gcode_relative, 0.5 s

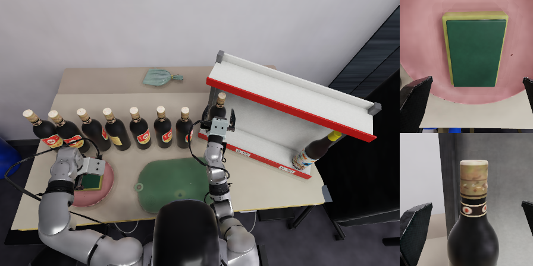R 454 -129 237, 96 -20 20, -20 -98 1, 81. L 274 350 80, -1 10 -99, -100 -1 1, 81. Camera 12 15 855, 49 -10 -87, -5 -100 8

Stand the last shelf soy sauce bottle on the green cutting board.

T1 G91 G1 X25.0 Y-4.5 Z-0.5 A0.1 B0.1 C0.1 S81.8
T2 G91 G1 X0.0 Y0.4 Z0.1 A0.0 B-0.1 C0.0 S81.8
